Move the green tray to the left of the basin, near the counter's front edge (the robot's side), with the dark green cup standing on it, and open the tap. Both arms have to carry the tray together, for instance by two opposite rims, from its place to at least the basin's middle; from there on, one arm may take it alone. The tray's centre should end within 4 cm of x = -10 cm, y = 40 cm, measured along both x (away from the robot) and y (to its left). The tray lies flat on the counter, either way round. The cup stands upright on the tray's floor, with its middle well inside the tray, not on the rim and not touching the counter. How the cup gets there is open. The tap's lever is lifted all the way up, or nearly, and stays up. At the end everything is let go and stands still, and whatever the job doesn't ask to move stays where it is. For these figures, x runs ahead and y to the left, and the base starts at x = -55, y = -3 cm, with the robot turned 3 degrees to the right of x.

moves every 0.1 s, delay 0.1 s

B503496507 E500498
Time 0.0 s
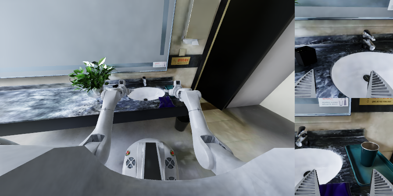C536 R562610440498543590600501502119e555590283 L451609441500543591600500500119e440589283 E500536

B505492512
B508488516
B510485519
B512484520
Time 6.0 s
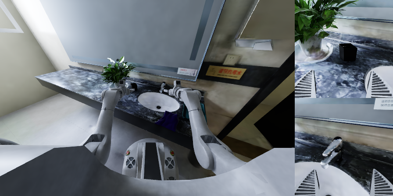C535 R562610445499543590600501501119e553590288 L451609447501543591600500499119e438590290 E500536

B509485514
B506489508
B504493504
hold
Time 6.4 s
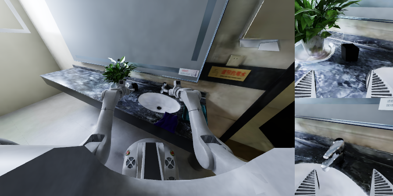C536 R562610440498543590600501502119e553589282 L450609441500543591600500500119e439589283 E500536

hold
hold
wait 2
R503497496500501501460 L507500498499501499460
R507495492500501501460 L514500496499502499460
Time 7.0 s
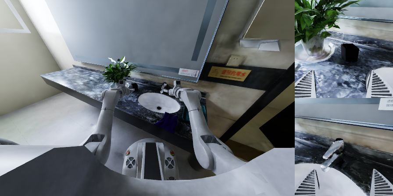C536 R562610439498543590600501502100e553590282 L450610440501543590600500500100e439589283 E500536

R516492481499503503460 L533500491497505497460
R523489472498504505460 L547501487495506495460
R529488463498505506468 L560502482494508494467
R531489458497505507492 L566500480494509493491
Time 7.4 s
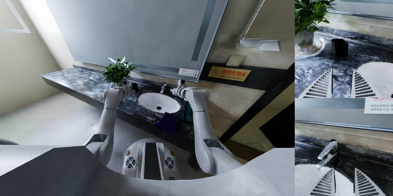C536 R571604430501544590600506496031e554591278 L467611435510549587600494492031e443589284 E500536

R532492455497505507500 L568501478493509493500
R532492455498505507500 L569501477493509493500
R533495454498505507500 L569501476493509493500
R533497454497505507500 L567501475494508494500
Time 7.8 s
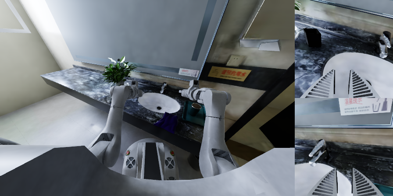C536 R586601412504547588598516488033e557594273 L493614426525556579597484481032e451589285 E500536

R533500455497505507500 L566501474494508494500
R538503453496506506500 L567503472494508494500e518498501
R547504446495507506500e563507467 L565505471493508494500e518498500
R555505437495508507500e557505461 L562508470493507495500
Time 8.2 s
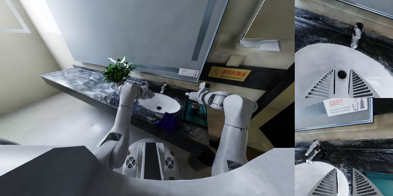C536 R595601400504548587595525482033e567597264 L519615415538560571593475472032e460588285 E500536

R556507434495508508500e546504457 L564506469494507495500
R555510435496509508500e535502456 L566506467494507494500
R548517442496508506500e524501454 L564508465494507495500e517499494
R539522451496506506500 L564508464494507495500e514499494
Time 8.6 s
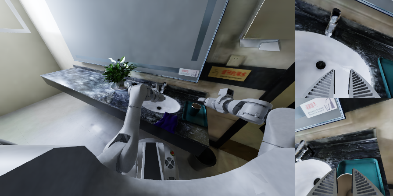C536 R612603380507552585590533472033e579598253 L542617404547562563588467466032e468587284 E500536

R532527458497505506500 L558509467495505496500
R529533461497506507500e511495449 L560508466496505496500
R523535469497505506500e511493450 L553506469497504496500
R518533476497504504500 L541506475497502497500
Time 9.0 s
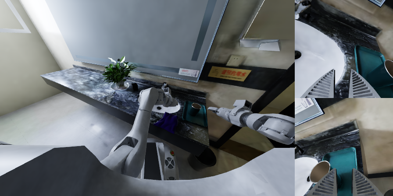C536 R625613364508555583585540465033e583597237 L566620390555563555583460461032e475587281 E500536

R512524485498503502500 L525505484
R507516491499502502500e507493478 L515503490
R503508496e509494483 L507501496e496500502
R501504497 L503500498e495500504
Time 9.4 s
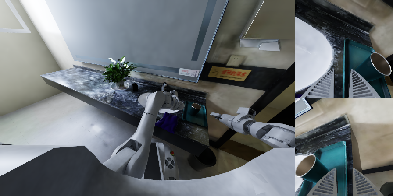C536 R629621359509557581582542461033e585595227 L577621383558563552582457461032e476587280 E500536

L497501503
L499499502
hold
hold
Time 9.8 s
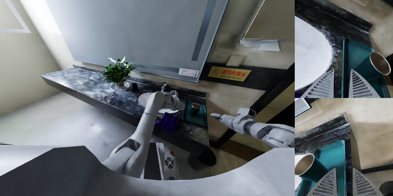C536 R629621359509558581582542461033e586594225 L576622384557563553582458462032e475587281 E500536

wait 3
R501504505 L504503503
R501508509 L507507506
R503516520 L516517513e492491521
R503523530e504502514 L522525518500501500500e491486529
R503523530501501500493e503502515 L516529522500500502494
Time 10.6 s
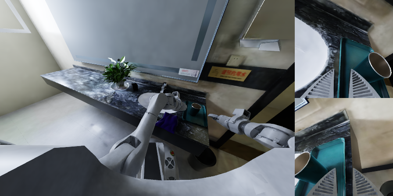C536 R628629365508558581582542461033e586595228 L582628388558563552582457461032e475584286 E500536

R503520526501501499493 L516525518501500501494
R502512519 L513515511
R502506513 L509509507e495489516
R502502508501500500495 L506504504500500500494e492491516
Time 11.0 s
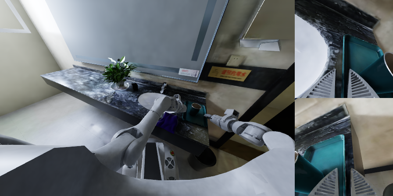C536 R629636372509558581581542460026e586595231 L589635391558563551581457460026e474579293 E500536

R501501506501500500495 L496505508500499501494
R501499504500500499477 L497502505501500500476
R501498503500500499480 L500500501500500500480
R501497502
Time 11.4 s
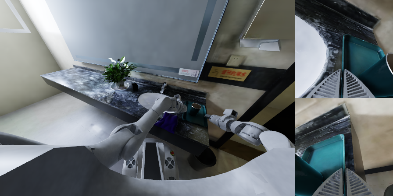C536 R629637373509558581581542460006e586596232 L588636393557563552582458461005e473577296 E500536

R501497502501500500495
R501498502501500500495
R501495502 L501498499
R501493501 L501495499
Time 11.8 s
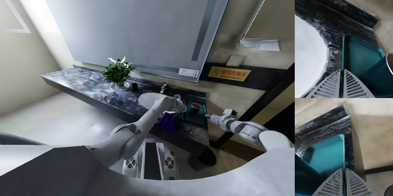C536 R629637373509558581582542461006e587596233 L588636393557563552582458461005e472577297 E500536

R501486501 L501488499e493496507
R501481501 L501483499e492495509
R499483502 L500483502
R499487502 L500487502
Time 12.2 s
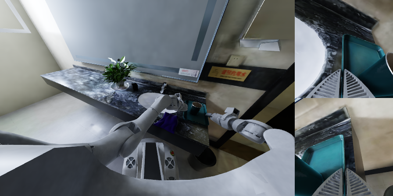C536 R629632373510558581581542460006e587596234 L588632393557564552582458462005e471576298 E500536

R499492501 L501493501
R500495501 L501495501e496498503
R500497501 L500497500e496499503
R499498501 L500498501
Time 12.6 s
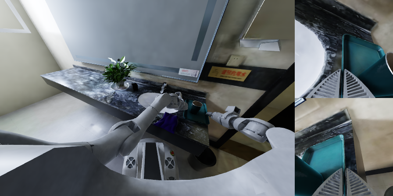C536 R629631373510558581581542460006e587596234 L588631393557564552582458461005e471575299 E500536

R499498501 L501498501
R500498501 L501498501
R500498501 L501498501
hold
hold
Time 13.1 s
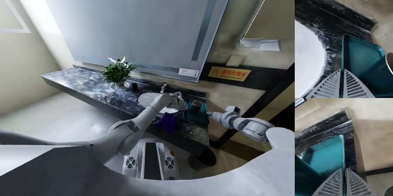C536 R629630374509557581581542460006e587596235 L588630393557564552582458461004e470576299 E500536

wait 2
R497498499 L498498499
R494497499 L495497499
R486495498 L487495498
R480495497 L480494497e480506500
R471494499 L471494498e474509499
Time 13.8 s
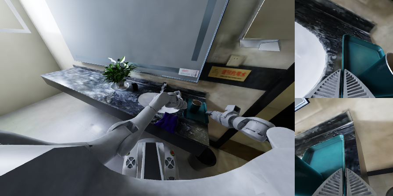C536 R625627373510557582581542460006e584596234 L584627393557563552582457462005e466577299 E500536

R464494500 L463494500
R454495503 L454495502
R449495505499499500495 L449496503500499500496
R448495508499498500495 L447497504
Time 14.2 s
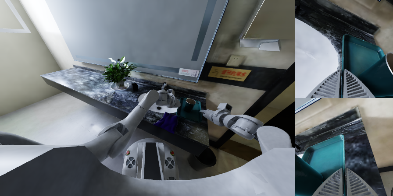C536 R608625375509558581582542461006e576598235 L567624395557563553582457462005e455581297 E500536

R449496510500497500495 L447499504500498501496
R450498513500497500495 L447501505500497501496
R451498514500497500495 L448502505500497501496
R452497517500496500495 L448502506500497501496
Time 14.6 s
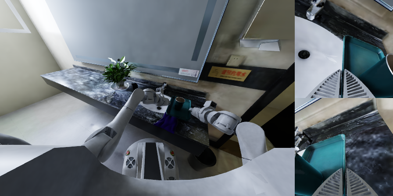C536 R590624379506558581583542464006e569599237 L549622398555563555584458465005e445584293 E500536

R452497518501496500495 L448502506499496500496
R453498521501495500495 L448503507499495500496
R454499522500494501495e478500521 L449504507500495501496e470498490
R455499524500493500495e479499526 L450503507500494501496e471497490
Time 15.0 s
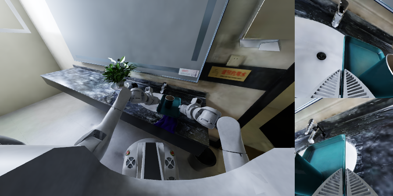C536 R569623387499558582586542471006e562600244 L526622402551563559586457471005e434585289 E500536

R452498526500492500495 L447503509499492501496
R452499528500491500495 L449504510499491501496
R454499529500490500495 L450504509500490501496
R454499530500489500495 L451503508500490500496
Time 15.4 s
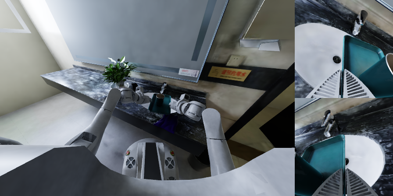C536 R550623398489558581589542481006e558599255 L505622407542563565589458483005e426584284 E500536

R454499531501488500495 L452504508499489500496e486501486
R454499532501488499495 L453504507499488500496
R454499532500487499495 L453503506500487500496
R453499533500486500495 L454503505500486500496
